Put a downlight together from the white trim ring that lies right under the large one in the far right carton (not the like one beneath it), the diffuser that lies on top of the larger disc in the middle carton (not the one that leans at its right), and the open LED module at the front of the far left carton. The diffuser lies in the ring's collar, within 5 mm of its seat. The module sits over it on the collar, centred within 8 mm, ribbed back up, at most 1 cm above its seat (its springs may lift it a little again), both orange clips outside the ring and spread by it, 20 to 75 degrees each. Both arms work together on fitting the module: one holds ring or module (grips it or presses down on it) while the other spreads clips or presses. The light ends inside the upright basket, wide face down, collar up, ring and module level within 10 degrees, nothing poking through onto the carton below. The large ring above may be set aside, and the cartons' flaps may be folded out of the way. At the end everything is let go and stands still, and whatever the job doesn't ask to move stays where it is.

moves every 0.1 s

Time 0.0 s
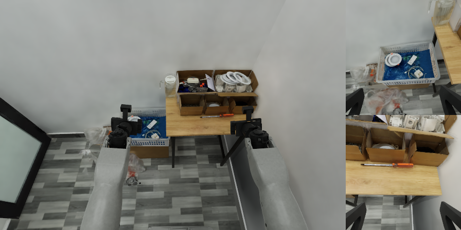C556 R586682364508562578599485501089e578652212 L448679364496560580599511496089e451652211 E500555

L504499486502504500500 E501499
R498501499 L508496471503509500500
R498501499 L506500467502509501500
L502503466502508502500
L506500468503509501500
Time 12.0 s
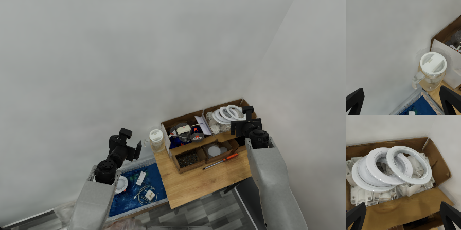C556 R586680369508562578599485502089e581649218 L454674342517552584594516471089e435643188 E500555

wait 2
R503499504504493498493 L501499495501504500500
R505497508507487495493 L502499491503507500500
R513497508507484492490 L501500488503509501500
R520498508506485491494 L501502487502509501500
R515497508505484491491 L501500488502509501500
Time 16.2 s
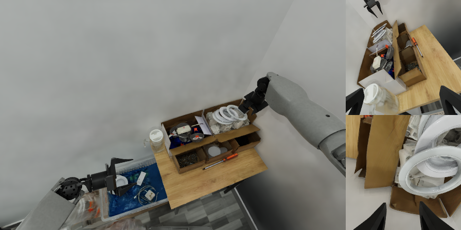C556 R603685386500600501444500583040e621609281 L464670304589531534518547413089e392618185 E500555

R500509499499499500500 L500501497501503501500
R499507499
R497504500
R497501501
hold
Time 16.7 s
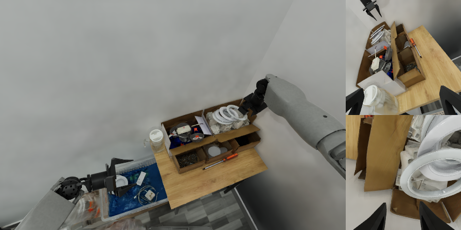C556 R603687386500600500444500583040e620610282 L464670303589531533516547413089e391618185 E500555

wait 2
R498513500
R497523501500499499500
R495521499
R494518498
R497515500
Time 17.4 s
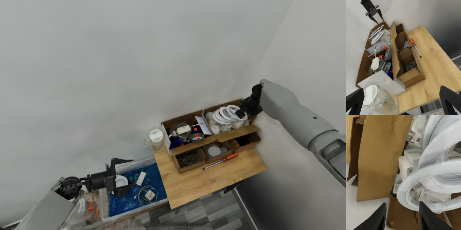C556 R601696386501600500443501582040e616611283 L464670303589531533515547413089e391618185 E500555

R500514500
R500511500
R499508500
R498506501
R499507501
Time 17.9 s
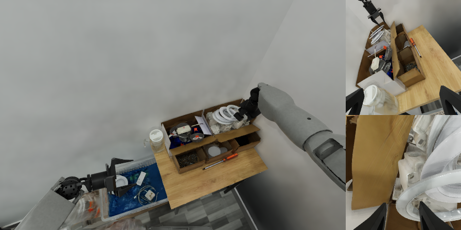C556 R601701386501600500443501582040e613612284 L464670303589531533515547413089e391618185 E500555

R500507500
R499507500
R500505500
R499503500500499500460
R499500501500499500460
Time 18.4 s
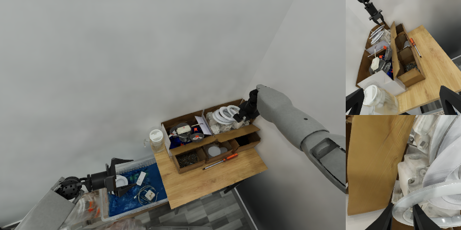C556 R601703386501600500443501582022e611613284 L464670303589531533515547413089e391618185 E500555

R500500500500500500476
R500500500500500500480
R500500500500500500480
R499499500500500500480
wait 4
R501484498
R502469497
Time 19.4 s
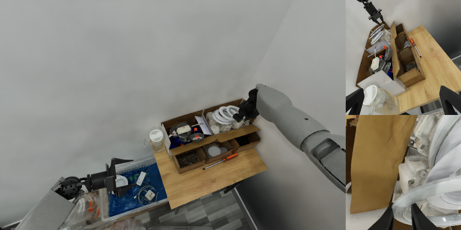C556 R599700385501600499442502581021e613613283 L464670303589531533515547413089e391618185 E500555

R504465492502501500490
R514470486502504498490
R518486473501506496490
R516500463501508494490
R514507460501508494490
